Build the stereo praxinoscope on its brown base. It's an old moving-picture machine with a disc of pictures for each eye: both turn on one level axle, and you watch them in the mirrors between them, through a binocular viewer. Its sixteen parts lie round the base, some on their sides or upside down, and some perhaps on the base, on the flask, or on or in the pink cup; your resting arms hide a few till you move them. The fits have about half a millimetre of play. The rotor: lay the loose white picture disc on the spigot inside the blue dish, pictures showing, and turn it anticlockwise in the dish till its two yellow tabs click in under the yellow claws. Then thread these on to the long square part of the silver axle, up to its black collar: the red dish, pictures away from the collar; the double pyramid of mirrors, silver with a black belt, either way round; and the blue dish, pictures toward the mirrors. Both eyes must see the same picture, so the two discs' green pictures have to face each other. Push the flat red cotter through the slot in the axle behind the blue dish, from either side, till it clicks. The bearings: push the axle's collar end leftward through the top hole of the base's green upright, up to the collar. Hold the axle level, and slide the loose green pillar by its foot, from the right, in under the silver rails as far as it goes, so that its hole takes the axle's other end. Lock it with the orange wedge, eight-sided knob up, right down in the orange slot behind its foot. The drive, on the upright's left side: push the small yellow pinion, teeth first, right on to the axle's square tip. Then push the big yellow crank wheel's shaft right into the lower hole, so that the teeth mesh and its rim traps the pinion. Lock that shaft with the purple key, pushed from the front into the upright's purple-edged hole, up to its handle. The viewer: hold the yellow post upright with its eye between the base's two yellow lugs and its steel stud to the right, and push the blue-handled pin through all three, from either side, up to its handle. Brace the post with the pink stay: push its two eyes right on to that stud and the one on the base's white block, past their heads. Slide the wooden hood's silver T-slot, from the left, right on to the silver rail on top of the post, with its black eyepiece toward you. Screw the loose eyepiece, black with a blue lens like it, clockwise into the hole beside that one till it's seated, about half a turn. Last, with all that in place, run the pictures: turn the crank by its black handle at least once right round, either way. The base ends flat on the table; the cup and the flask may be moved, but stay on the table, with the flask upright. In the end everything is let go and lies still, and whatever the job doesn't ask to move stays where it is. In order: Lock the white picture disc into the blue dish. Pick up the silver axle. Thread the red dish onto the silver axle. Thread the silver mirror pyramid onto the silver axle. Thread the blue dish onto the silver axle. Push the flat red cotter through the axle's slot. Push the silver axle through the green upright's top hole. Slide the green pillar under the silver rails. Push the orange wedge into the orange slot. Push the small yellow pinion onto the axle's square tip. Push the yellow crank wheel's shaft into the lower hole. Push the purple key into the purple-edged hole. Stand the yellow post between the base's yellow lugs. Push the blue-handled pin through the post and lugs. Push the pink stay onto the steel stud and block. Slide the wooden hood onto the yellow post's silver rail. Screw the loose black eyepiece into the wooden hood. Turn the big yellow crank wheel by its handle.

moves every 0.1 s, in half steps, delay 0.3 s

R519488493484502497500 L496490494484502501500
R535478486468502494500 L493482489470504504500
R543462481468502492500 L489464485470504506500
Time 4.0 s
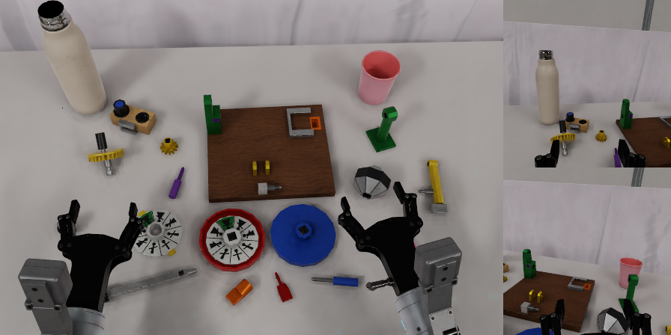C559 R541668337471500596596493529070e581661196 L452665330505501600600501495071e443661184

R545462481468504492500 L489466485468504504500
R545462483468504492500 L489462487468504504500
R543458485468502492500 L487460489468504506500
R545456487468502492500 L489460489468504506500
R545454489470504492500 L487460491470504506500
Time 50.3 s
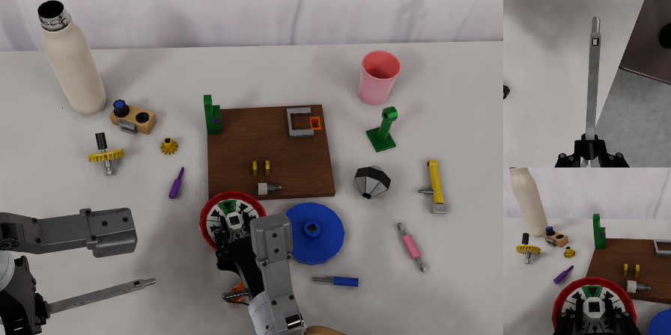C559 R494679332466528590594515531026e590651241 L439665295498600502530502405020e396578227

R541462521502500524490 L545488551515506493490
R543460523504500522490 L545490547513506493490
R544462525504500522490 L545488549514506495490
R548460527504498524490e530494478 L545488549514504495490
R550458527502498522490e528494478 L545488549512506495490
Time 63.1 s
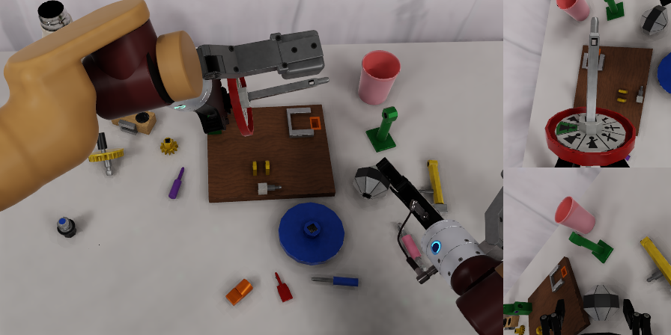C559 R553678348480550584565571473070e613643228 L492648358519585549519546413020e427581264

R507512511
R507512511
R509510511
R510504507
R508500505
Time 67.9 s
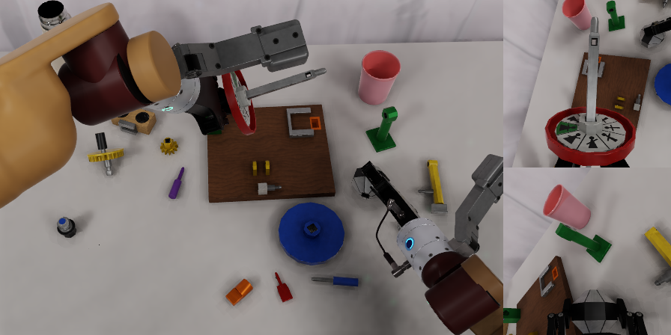C559 R549688353481549585564572473054e606647231 L492649357532582547530538413020e422586262

R502470502 L530516470488496465490
R502460506 L526518470486494467490
R515436515514496501490 L528516472488496471490
R529418520522490503490 L524516474490496475490
R539418521524490502490 L524514476490498477490
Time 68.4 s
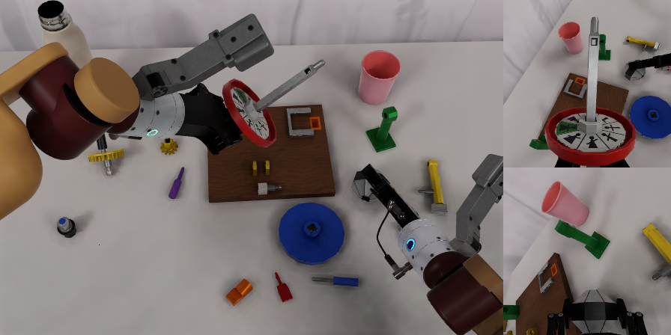C559 R549687352481552583565570471054e607646231 L497652352552574542544520412020e416595258

R525420522522490501490 L524512476490498477490
R510414525522490503490 L522512475488498477490e493536487
R506410526524490504490 L522514473487498479490e495538488
R500408530524492502490 L524514474488498477490
R492410532522492501490e495500512 L524514476488498477490
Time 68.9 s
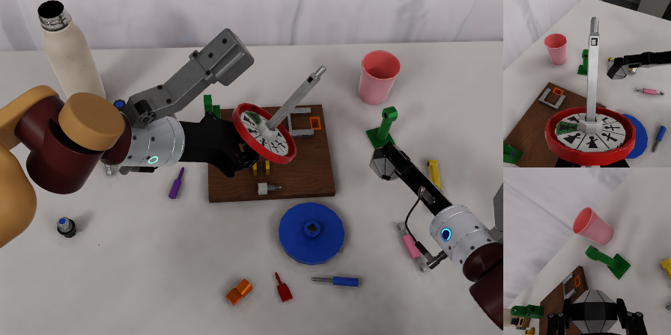C559 R554670355471538588565575489054e614642229 L503657345567564537549498413020e413603254

R484406531524492502490e491502515 L524514476487500479490
R478410531524492504490 L522514475487500479490
R472414530524492504490 L520514477485500479490
R472414528522492503490 L520514477485500479490
R462420525524492504490 L519512479485500479490
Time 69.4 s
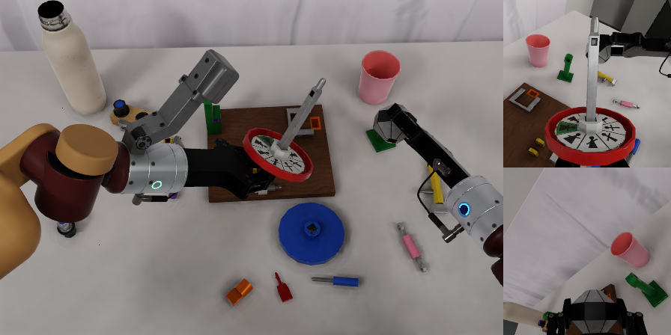C559 R551653360463523590564576507054e614640232 L509661339579554530548478415020e412610252

R456422525526492504490 L522512477485500481490
R452428523524490504490 L519510481485500481490
R446434520526490504490 L519508481483502479490
R439442516530492504490 L517510483483502479490
R439452510526492504490 L515508485485502481490
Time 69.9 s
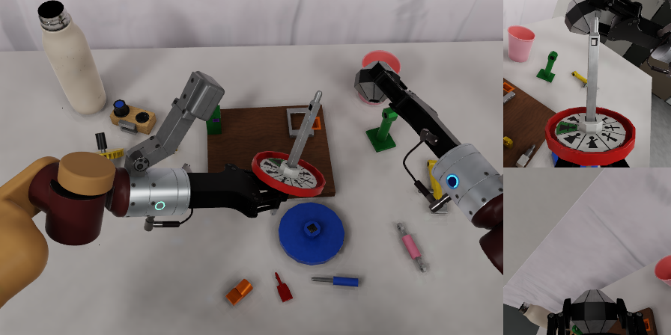C559 R541638366455506589561575526054e610641238 L514664333587543524542458419020e413616250

R444472500524492504490 L513506489485502483490
R452486495524494504490e464522506 L511502493487502485490
R457498491518494503490e466522502 L508502495489502487490
R466498494514496503490 L506502494491502489490
R476492496514496503490 L506502496493502491490
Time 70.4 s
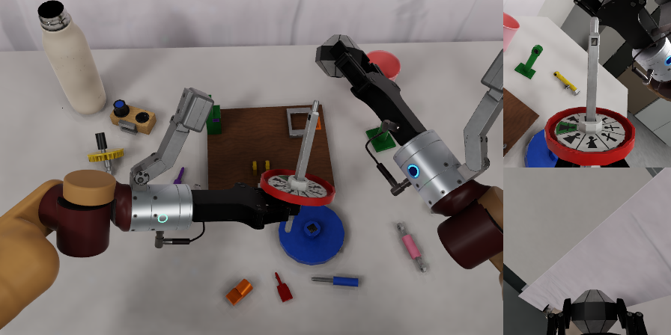C559 R527632367449487585558568545054e602644242 L517666329594530517532441426020e416621251

R484494493510498503490 L504500496493502491490
R495496490 L504498498491502489490
R497496488 L504498498491504491490
R499494490 L504498498493504491490
R499494490 L504498500493502491490
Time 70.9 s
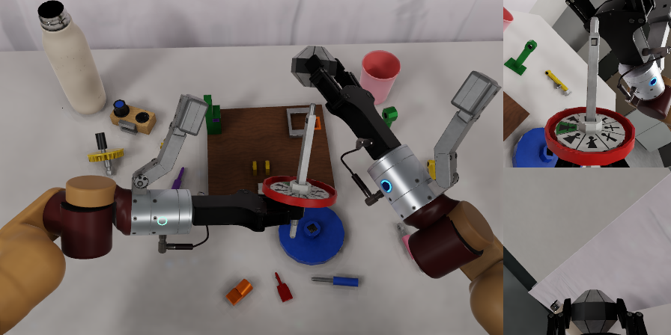C559 R522634365447480583555566551054e598647242 L518667328596523513526433430020e418623251

R499492488 L504500498493502491490
R499490492 L504500498494502494490
R500486498
R500482500
R500482500 L504498496
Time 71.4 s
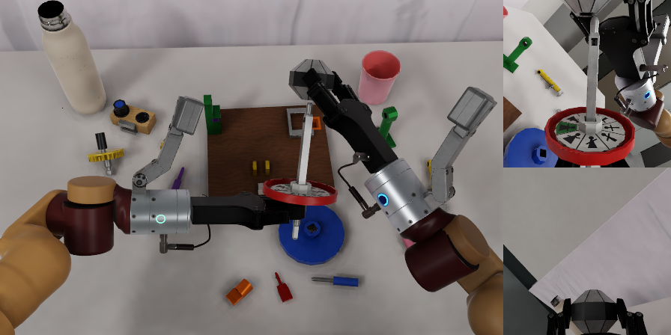C559 R522637362447481583555566551054e598648240 L518667328598518509519428434020e421624253

R500482500 L504498496
R500486500 L502498498
R502488502
R502492502
R502496500
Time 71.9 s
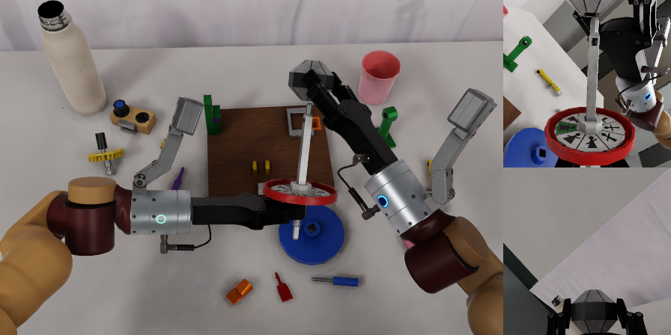C559 R521636362447480582555566552054e598648240 L518667328598517509519427434020e421625253

R500498500
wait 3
R500502498
R500504494
R501508492
R501512490
R499512490
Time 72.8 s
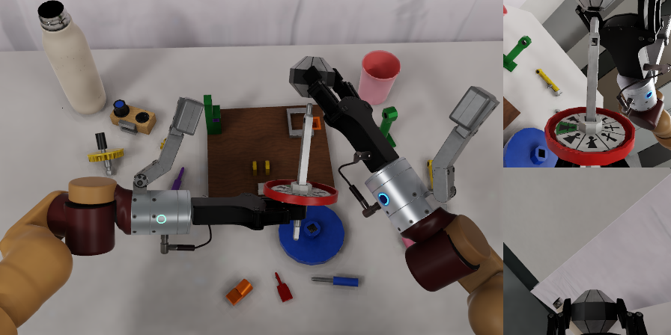C559 R521635362447478582555565552054e598648239 L518667328598517509519427434020e421625253

R497512490
R497514488
R497514488
R497514488
R497514488
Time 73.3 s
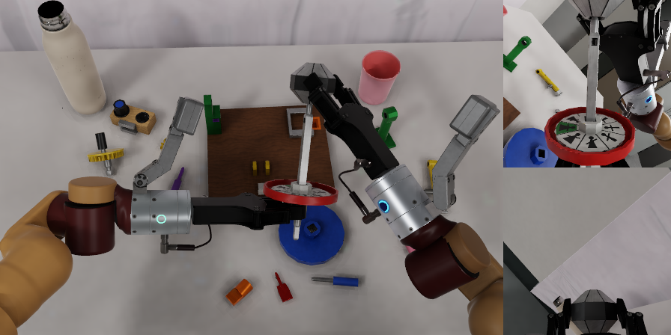C559 R522636360448478582555565552054e599649238 L518667328598517509519427434020e421625253

R497516488
R497514488
R497510492
R496508496
R496506498
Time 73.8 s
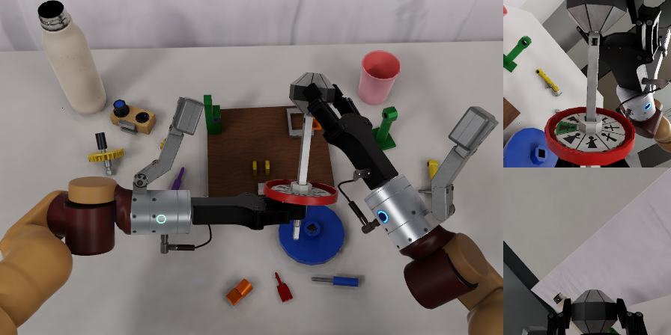C559 R522638357448478582555565552054e599649236 L518667328598517509519427434020e421625253

R498506498
R498506498
R498506498
R498506498
R498504498
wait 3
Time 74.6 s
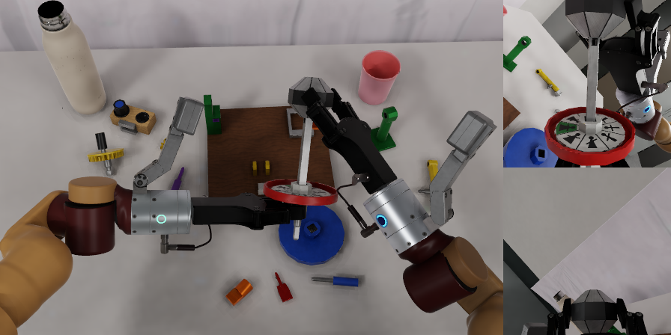C559 R521639357447479582555565552054e599649236 L518667328598517509519427434020e421625253

R500502498498500498508
R498504496
R499512486
R498520478
R498524474
R498522476
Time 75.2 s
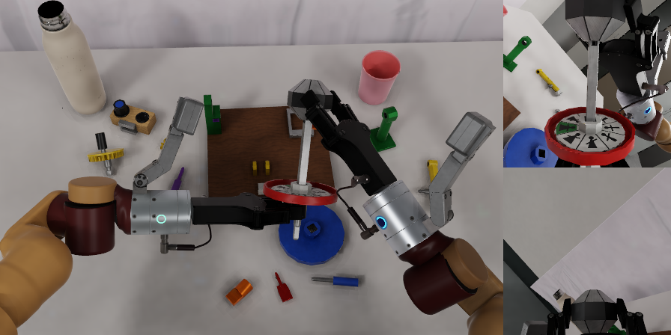C559 R521640356447479583556565552054e600649235 L518667328598517509519427434020e421625253

R498522476
R498522474
R498522474
R498522476
R498522476
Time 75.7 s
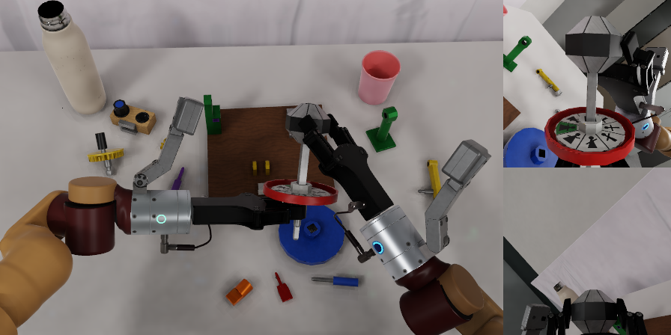C559 R520646349447480583556565552054e601651230 L518667328598517509519427434020e421625253

R498520478
R499514484
R499510488
R499510488
R497512488
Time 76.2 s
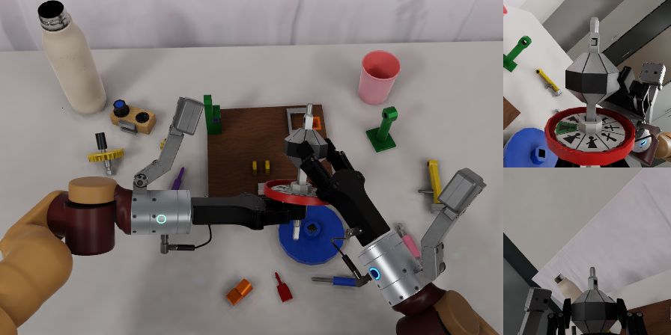C559 R520651344447480583556565551054e601652227 L518667328598517509519427434020e421625253

R495514486
R495512488 L500496504
R493514487 L500494504
R493514487 L500494506
R491514487 L498494506
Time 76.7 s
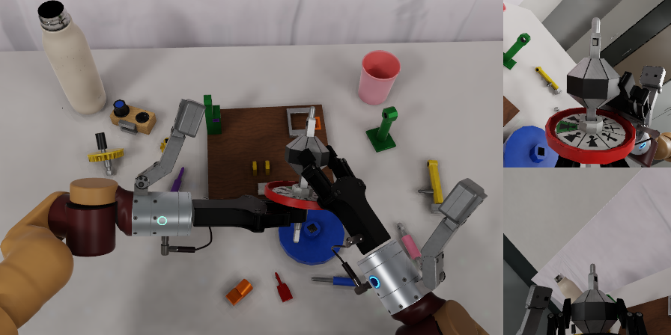C559 R520652342448479583556565551054e602652225 L518668327598518508519427434020e421625253

R491514485 L498492506
R491514487 L497492508
R489514489 L497492508
R489512489 L497492510
R489512489 L497492510
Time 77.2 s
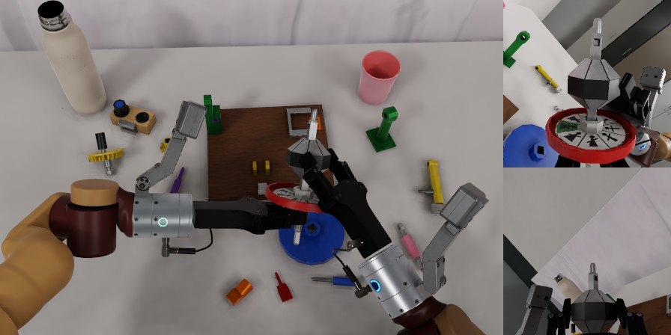C559 R521652342449479583556565551054e602652224 L519668326598518508519427434020e421625253

R489512491 L497492510
R489512491 L497492510
R489512491 L497492510
R489512491 L497492510
R491512491 L497492510
R491512491 L497490510
R489512491 L497490510
R489512491 L497490510
R491512491 L497490510
R493510491 L497490510
R494508494498496502500 L497490508
R496508494 L497490510
R498506496500498502500 L497490510
R497510492 L497490510
R497514488 L497492510
R495516486 L497492510
R493518485 L497490512
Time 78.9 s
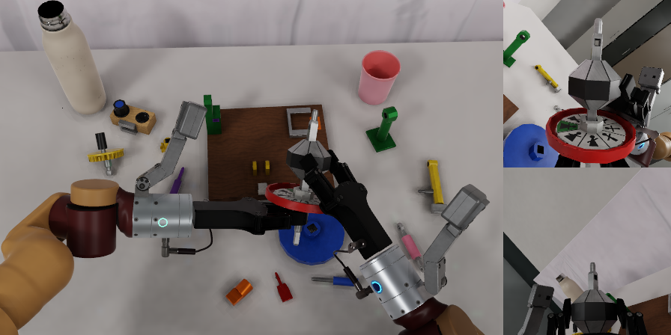C559 R521652341449477583554566552054e602652224 L519668326598518508519427434020e421625253

R491516487 L497488512
R491516487 L497488512
R489518485 L497488512
R489516487 L497486512
R489516489 L497486514
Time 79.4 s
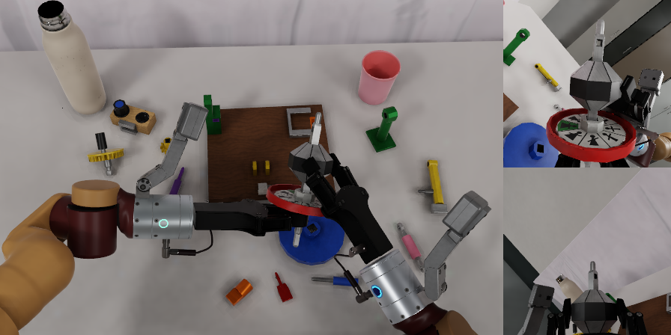C559 R522653340449477583555566552054e602652223 L519669326598519507519427434020e421625253

R489514489 L497486514
R489514489 L497486512
R489514489 L497486512
R489514489 L497486512
R489514489 L497486512
R489514489 L497486512
R489514489 L497486512
R489514489 L497486512
R489514489 L497486512
R489514489 L497486512
R489514489 L497486512
R491512491 L497486512
R494510494 L497486512
R496508494500498500500 L497486512
R498504496 L497486512
R497510492 L497486512
R495514490 L497486512
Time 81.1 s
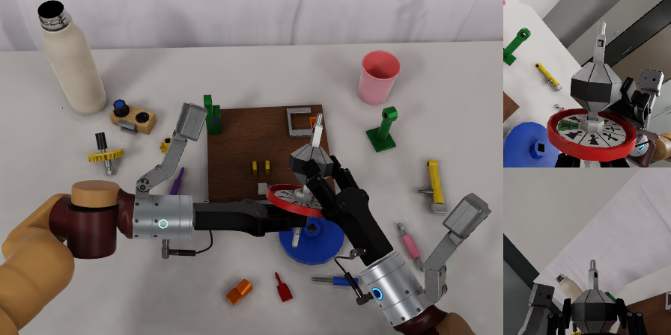C559 R522653340449476583554566552054e602652223 L519669326598519507519427435020e421625253

R495514488 L497486512
R493516487 L497486514
R491518487 L497486514
R491518487 L497486514
R491518487 L495486514
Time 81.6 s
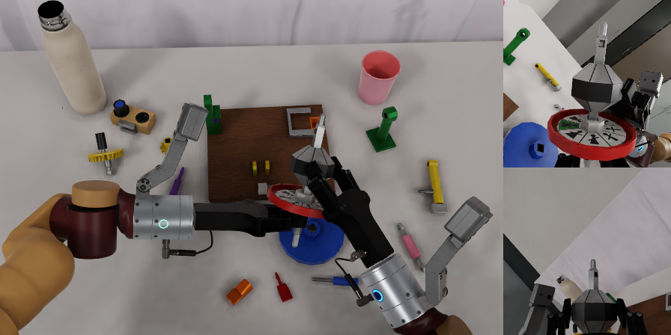C559 R522653339450475583554566552054e602653222 L519669326598519507519427434021e421625253

R491518489 L495486514
R489516489 L497484514
R489516489 L497484514
R491516489 L497484514
R491516489 L497484514
R489516489 L497484514
R489516489 L497484514
R489516489 L497484514
R489516491 L497484514
R489516491 L497484514
R489516489 L497484514
R489514489 L497484514
R493512491 L497484514
R494510494498500500500 L497484514
R496508494 L497484514
R498506496 L497484514
R496508494 L497484514
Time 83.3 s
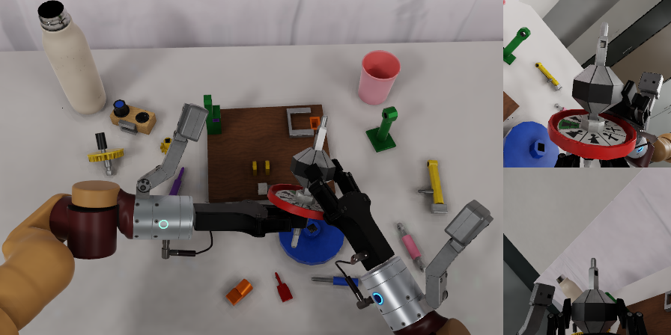C559 R523654339450475583555566552054e602653222 L519669326598519507519427435021e421625253

R495512490 L497484514
R495514488 L497484514
R493518485 L497486514
R491516487 L497486514
R491516489 L497486514
